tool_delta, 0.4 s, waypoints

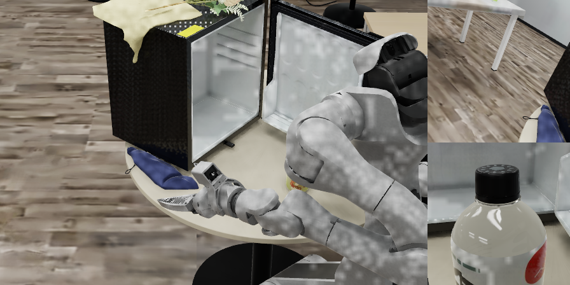R 281 1219 1673, -62 33 71, 75 0 66, 110. L -83 1069 1334, -59 37 72, 66 -30 69, 119. Camera 1363, 0 58 82, 100 0 0

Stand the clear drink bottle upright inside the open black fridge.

R498498534500500500501
